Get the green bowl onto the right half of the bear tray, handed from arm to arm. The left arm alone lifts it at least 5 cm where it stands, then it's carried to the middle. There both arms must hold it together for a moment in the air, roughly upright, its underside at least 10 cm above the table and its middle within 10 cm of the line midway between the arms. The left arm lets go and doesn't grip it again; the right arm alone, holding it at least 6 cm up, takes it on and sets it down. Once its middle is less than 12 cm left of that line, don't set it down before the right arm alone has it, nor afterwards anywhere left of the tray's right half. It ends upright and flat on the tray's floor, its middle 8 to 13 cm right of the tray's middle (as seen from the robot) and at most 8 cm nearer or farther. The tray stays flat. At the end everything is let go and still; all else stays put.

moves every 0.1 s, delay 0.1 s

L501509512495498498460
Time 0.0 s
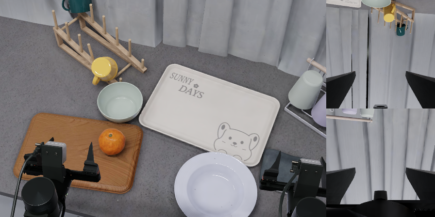C557 R578731372518511598402498518089 L452732381518510598402508517090

L502518525490496497460
L501515525492496497475
L501509526495496496494
L502510529493495495500
L502513532491495495500
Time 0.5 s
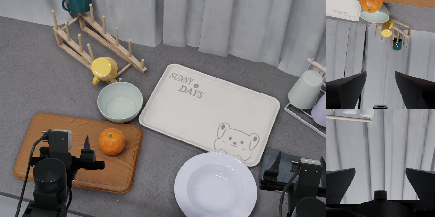C557 R578731372518511598402498518089 L453743392513528595401514509051

L501506522496496497500
L501508521495496497500
L501514527492495496500
L502519532490495495500
L501511521494497497500
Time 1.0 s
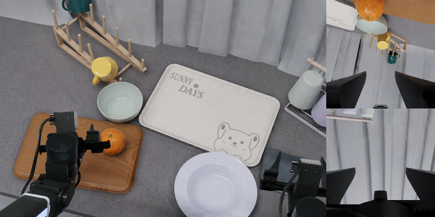C557 R578731372518511598402498518089 L455750404508542590402520500051

L501512520494497497500
L502518525491496496500
L502524530488495496500
L501516519492496497500
L500518517491496497500
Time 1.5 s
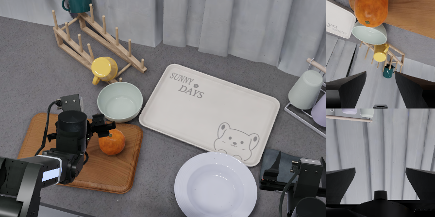C557 R578731372518511598402498518089 L456758414506553584403525491051

L501523523489496497500
L501528527487495496500
L501519516491497497500
L501521515491497497500
L502525521489496497500
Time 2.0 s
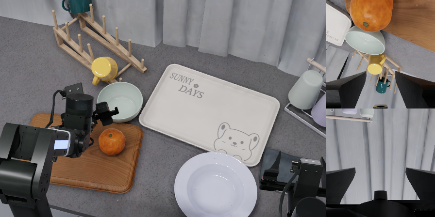C557 R578731372518511598402498518089 L456766425504565576406527482051

L502529522487496496500
L502522514490497497500
L501521510491497498500
L501520510492498498500
L501520508492498498500
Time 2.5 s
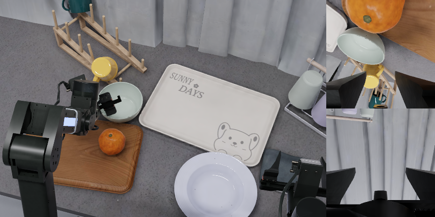C557 R578731372518511598402498518089 L457775433503575566408528473051

L500517506493498498500
L500514505495498499500
L500513504496499499500
L500512503496499499500
L500511503496499499500
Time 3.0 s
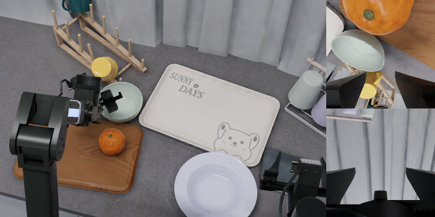C557 R578731372518511598402498518089 L457780437503579562409528468051

L500511503496499499500
L500512503495499499500
L500509501496500500500
L500507499
L500506498
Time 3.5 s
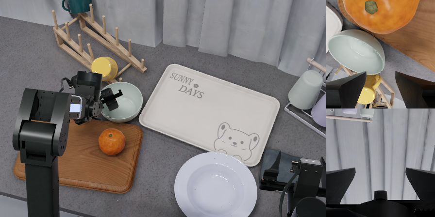C557 R578731372518511598402498518089 L457782438503581559410528466051

L500506499
L500506499
L500505499
L500503499
hold
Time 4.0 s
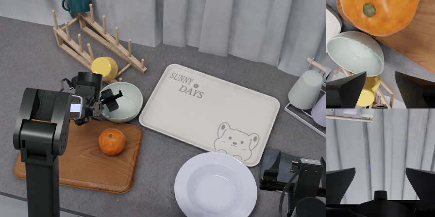C557 R578731372518511598402498518089 L457783438503581558410527466051

hold
hold
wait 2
L500513508
L500525517
L499521513
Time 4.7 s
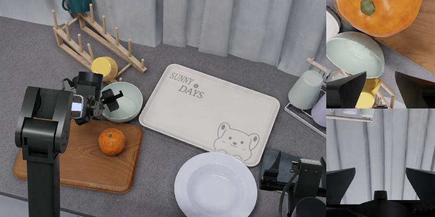C557 R578731372518511598402498518089 L458788441503582557410527466051

L499519515
L500523521
L499520514
L499508505501500499460
L500498504502500499460
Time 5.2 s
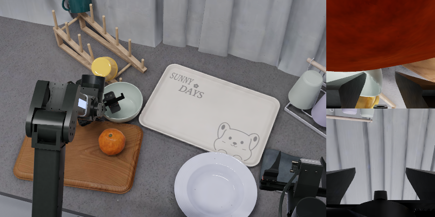C557 R578731372518511598402498518089 L457797446503582557410527466037

L500498503502500500464
L500499501501500500483
L500500501500499500495
L500500500500499500495
L499500500500499500495
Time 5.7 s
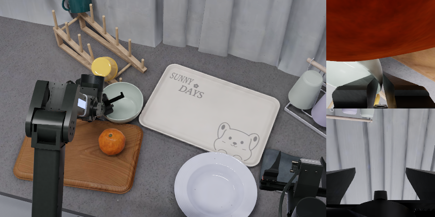C557 R578731372518511598402498518089 L457797446503582558410528466006

L501486498
L502473495
L503453495
L504443495
L503463495
L501486497
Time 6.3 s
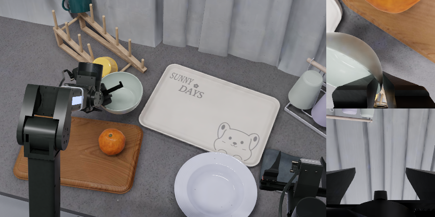C557 R578731372518511598402498518089 L458778445503581559410528466006

L500501497
L500501498
hold
hold
R495501507497498500460 L505491499500506500495
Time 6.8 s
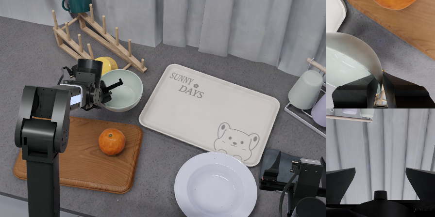C557 R578731372518511598402498518089 L458778444503582558410528465006

R490502515494495501460 L509483498500512500495
R488499520493494501469 L518475497500518500495
R487495522493494501488 L525471498501522500495
R484497525492493501500 L531475496500524500495
R483499527491492501500 L536478495499525500495
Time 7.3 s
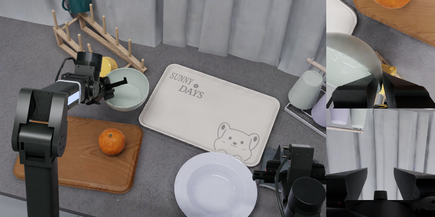C557 R571734381508527596400498509046 L465770443516582555404526488006

R481501529490491502500 L539483495499524500495
R478501531489490502500 L540485495499524500495
R477503532487490502500 L539489495499523499495
R478505531486490502500 L538493494499522499495
R483506522489492502500 L528496495499516499495
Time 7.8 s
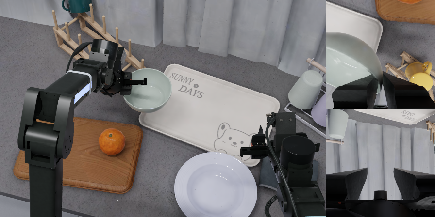C557 R562735395493546589400495495046 L482764441533583545406526521006

R482507522489491502500 L530496495499516499495
R480508526487490502500 L534496496499518499495
R482506522489492502500 L530496496500516499495
R482509520488492502500 L532497494499517499495
R480509525487490502500 L535497495499518499495
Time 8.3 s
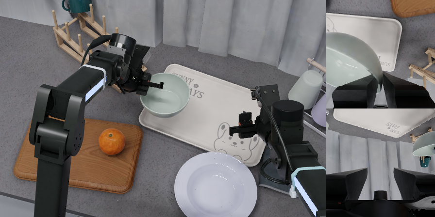C557 R554738406481560577402490483046 L495763439542584535413526542006

R483509521489491501500 L530498495499516499495
R482510520488491501500 L533499492498517499495
R480512524486491502500 L536499493498518499495
R483511519489492502500 L531499493499515499495
R483513516488492502500 L518500492499509498495
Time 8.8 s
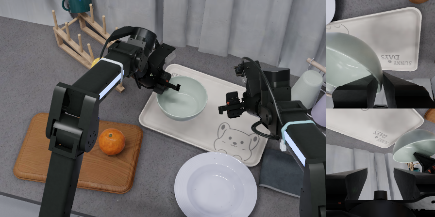C557 R545741417470572562405484473046 L510762438549584523426526562006

R482513519488491501500 L506499496499504498495
R483514518488492502500 L502499499499502498495
R490511508492495501500 L502498499
R492511505493495501500 L502498498
R491511507493495501500 L503498498
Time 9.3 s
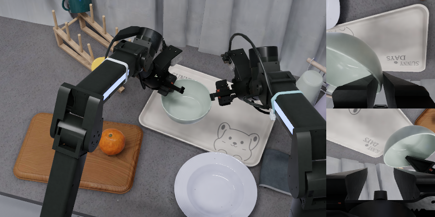C557 R540745424464579549408478467046 L510763437549584522427526563006

R490512506493495501500 L503499499
R492512504494496501500
R493510504495497501500
R494509504496497501500
R494508503496497501500
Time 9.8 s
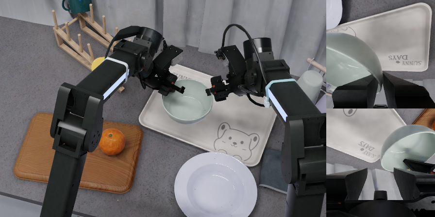C557 R537748427460582541410475464046 L511762437551584521428528564006

R494509503496497501500
R495509503496497501500
R496507501496498501500
R498505499
R498504499
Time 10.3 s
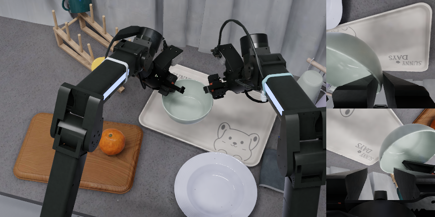C557 R535749429459583537411473462046 L511762437551584521428528564006

R498505499
R498505499
R499504499
R499502500
hold
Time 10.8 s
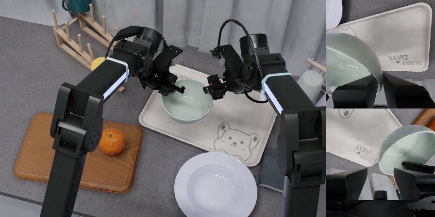C557 R535750428458584536412472462046 L511762437551584521428528564006

hold
hold
hold
R495510504
R491519508
R490521509
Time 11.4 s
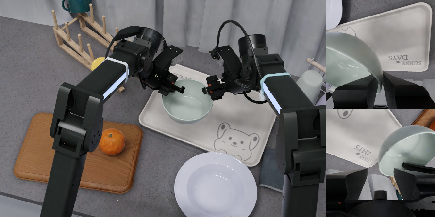C557 R534753429458584535412472462046 L511762437551584521428528564006

R495512507
R498508507
R498509507
R497511507
R497509506
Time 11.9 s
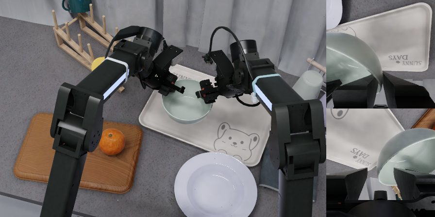C557 R530760431457584534413471461046 L511762437551584521428528564006

R499506506
R499506505
R499507505
R499507505
R500505504
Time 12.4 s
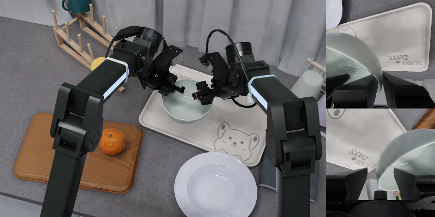C557 R529763433457584534413471461046 L511762437551584521428528564006

R501502503501501499460
R502500502501501499460
R502501502500501499468
R502501502500501499487
R498499500501499501493
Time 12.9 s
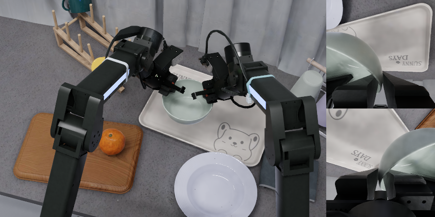C557 R529764434459584535411472463007 L511762437550584521428528563006

R498499500501499501494
R498499500501499501494
R499498500
R499498500
R499498500
R499498500
R498498500
R498498500
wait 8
L500499499500500500531
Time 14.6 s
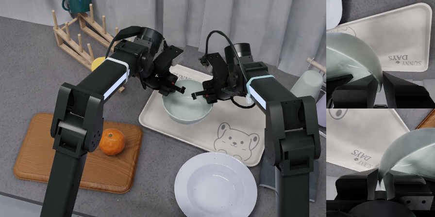C557 R529764434459584536411472463007 L511762437550584521428528564006

L500499499500500500531
R502501500 L496501502500497502522
R509505503499506496494 L494504503500496504500
R510505503499506496494 L494504502500496504500
R507504502499504498494 L496503501499497502500
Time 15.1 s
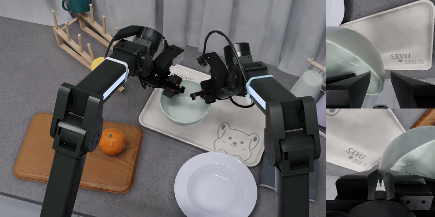C557 R528763433457583535413471460007 L511762437552583520429528565036

R504503500 L498501500
R501502500 L492488496
L484476493
L483472492
R507500500500503500494 L482473490
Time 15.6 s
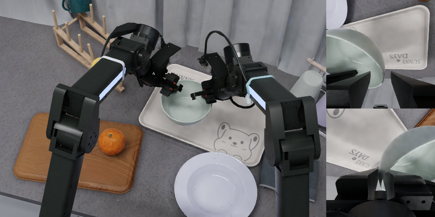C557 R528763433458583535412472462007 L508756435551583521428528564036

R512500500500506500494 L482475485
R516499501500507499494 L483473483
R522498502500510500494 L483472481
R527498501500513500494 L483473479
R529498501500515500494 L484474479
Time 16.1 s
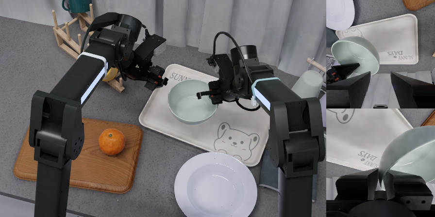C557 R536764433463584539408472474007 L498742428550584521427528563036

R533499501501517500494 L491485487
R536500501501519500494 L497496493
R527500502501514500494 L500502497
R527502502501515500494 L500501498
R531504500501518500494
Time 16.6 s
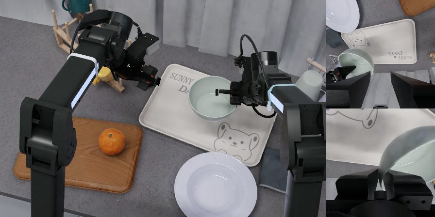C557 R550765434474584547404472496007 L496738425550584521428528563036

R523503500501514500494
R527504501501515499494
R530508500501518500494
R532515498501521500494
R534519499501523499494
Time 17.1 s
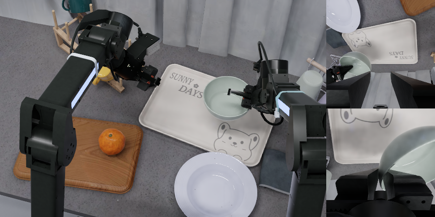C557 R564770433488585552407473524007 L496738425551583520428528564036

R528524499501523499494
R521527497501522500494
R514520498501515500494
R509516501501509500494
R506515502502505499494
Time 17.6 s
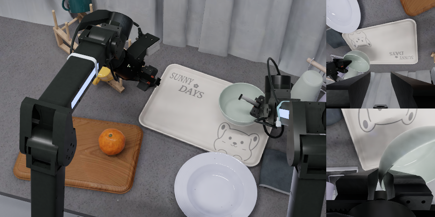C557 R572780432503584554416473547007 L496738425551583520429528564036

R505517500501504499494
R505515499500504499494
R504511500501503499494
R504509500
R504509500500502499494
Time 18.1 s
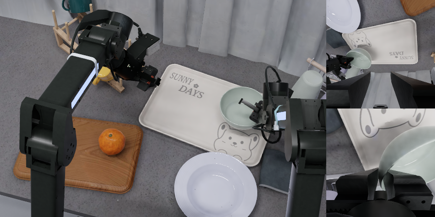C557 R573786432505584554418472550007 L496738425551583520429528564036

R504508500
R504508500500503499494
R504507500501503499494
R503505500
R502503500
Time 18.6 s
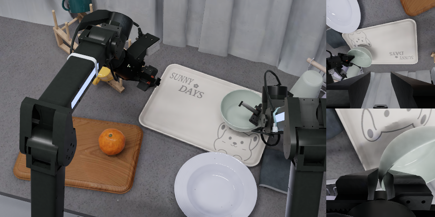C557 R574790432506584554420472552007 L496738425551583520429528564036

R502501500
R502501500
R502501499
hold
hold
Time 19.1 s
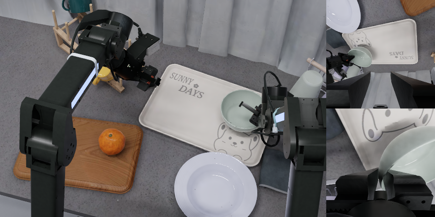C557 R574790432507584554420473553007 L496738425551583520429528564036

hold
hold
R500503500
R500506500
R500507500
R500507500
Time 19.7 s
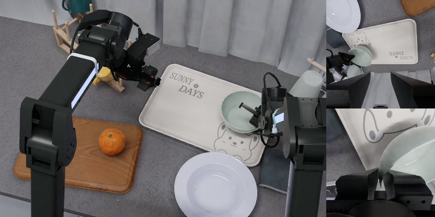C557 R574791432507584554420473553007 L496738425551583520429528564036

R500507500
R500506500
R500506500
R500507500
R500507500
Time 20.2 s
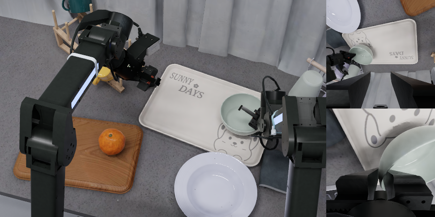C557 R574795432507584554420473553007 L496738425551583520429528564036

R500504500
hold
hold
hold
R500502500
R500504500
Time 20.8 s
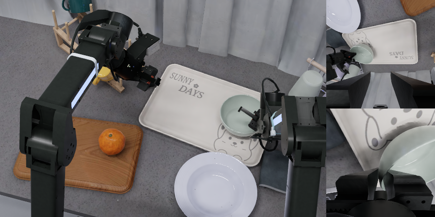C557 R574796432507584554420473553007 L496738425551583520429528564036

R500505500
R500500500500500500494
R500500500
hold
hold
